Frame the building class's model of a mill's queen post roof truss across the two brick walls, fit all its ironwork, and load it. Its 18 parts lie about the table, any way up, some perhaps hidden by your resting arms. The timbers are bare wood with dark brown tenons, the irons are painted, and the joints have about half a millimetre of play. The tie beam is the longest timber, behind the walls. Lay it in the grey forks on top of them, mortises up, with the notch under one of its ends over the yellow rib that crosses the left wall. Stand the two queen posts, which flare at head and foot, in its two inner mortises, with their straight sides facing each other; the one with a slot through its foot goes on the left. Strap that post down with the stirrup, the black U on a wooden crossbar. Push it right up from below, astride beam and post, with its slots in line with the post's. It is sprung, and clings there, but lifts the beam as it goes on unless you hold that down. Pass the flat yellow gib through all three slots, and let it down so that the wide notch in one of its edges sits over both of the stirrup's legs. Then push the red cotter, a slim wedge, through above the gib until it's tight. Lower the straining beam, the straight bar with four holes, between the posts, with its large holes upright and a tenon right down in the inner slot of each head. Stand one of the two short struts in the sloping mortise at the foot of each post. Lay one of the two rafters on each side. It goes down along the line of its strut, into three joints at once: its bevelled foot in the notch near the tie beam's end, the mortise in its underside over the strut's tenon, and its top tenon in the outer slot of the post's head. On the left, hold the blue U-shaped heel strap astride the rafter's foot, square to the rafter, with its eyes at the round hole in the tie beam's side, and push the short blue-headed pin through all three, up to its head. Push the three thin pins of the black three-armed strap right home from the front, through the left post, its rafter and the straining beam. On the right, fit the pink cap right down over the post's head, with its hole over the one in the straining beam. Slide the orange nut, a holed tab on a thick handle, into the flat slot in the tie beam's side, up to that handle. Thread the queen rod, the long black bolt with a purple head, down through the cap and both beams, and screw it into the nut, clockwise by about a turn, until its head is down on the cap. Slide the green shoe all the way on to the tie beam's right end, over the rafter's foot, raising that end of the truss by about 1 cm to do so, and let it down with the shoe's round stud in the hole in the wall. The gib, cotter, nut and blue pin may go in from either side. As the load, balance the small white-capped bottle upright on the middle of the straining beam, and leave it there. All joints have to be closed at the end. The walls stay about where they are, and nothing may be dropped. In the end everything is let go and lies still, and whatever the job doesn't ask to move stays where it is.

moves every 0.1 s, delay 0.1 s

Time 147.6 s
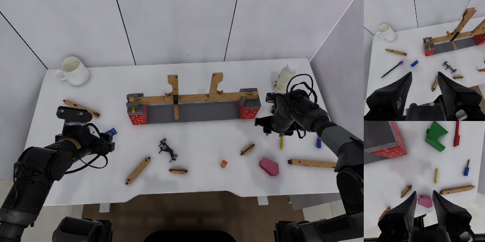C563 R575684331511599505598490481036 L440649317511578561598500482059

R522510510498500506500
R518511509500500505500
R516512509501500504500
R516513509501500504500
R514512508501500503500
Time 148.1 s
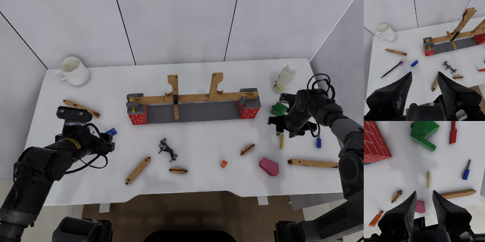C563 R585690333503600500598497479036 L440649317511578561598500482059

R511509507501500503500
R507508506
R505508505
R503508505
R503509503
